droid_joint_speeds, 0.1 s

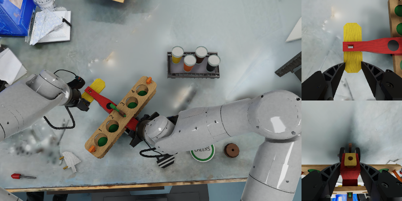R joints 24 -70 -44 -120 -51 -10 30, 357 55 100, 33 39 -86, -76 65 0, 40. L joints -39 -46 67 -96 -102 36 -14, 465 257 109, 21 -17 -96, -65 -76 -1, 50. Camera 120 6 1026, 34 -2 -94, -5 -100 0

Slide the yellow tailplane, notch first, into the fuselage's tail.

[0.00, 0.00, 0.00, 0.00, 0.00, 0.00, 0.00, 1.00, 0.00, 0.00, 0.00, 0.00, 0.00, 0.00, 0.00, 0.86]
